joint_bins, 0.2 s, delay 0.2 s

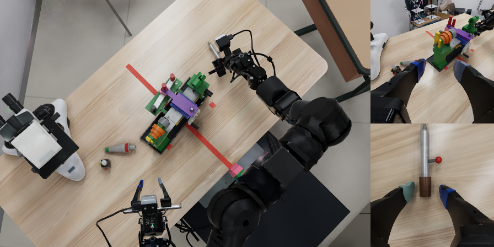R joints 28 12 2 40 13 -6 -32, 377 -248 24, 44 -12 -89, -26 -97 0, 40. L joints 46 -59 -11 93 -30 -30 -36, 215 238 218, 75 -61 -26, -63 -78 0, 44. Camera 67 239 1402, 17 -16 -97, -69 -72 0

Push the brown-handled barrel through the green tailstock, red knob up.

130 128 128 124 128 128 130 20 128 128 128 128 128 128 128 112
